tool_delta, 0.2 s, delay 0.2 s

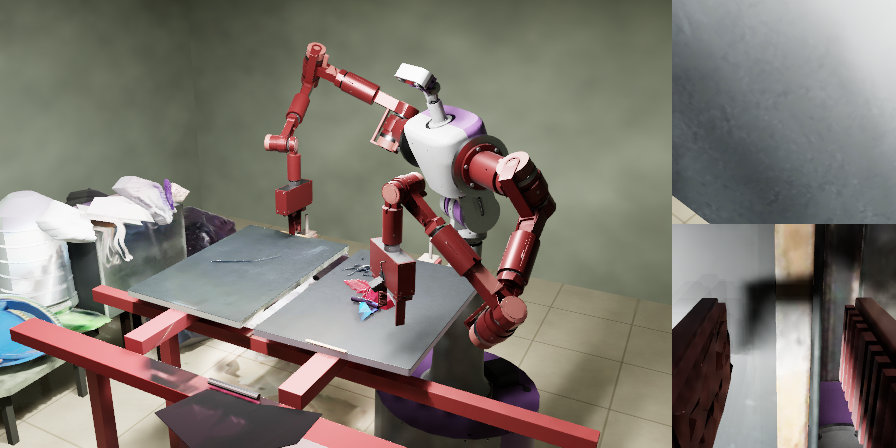R -141 788 2107, 0 100 -1, 50 1 86, 27. L 132 732 1401, 2 100 1, -34 -1 94, 92. Camera 810, 0 34 94, 100 0 0

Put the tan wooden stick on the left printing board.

R499499511500500500494 L498499501500500500500
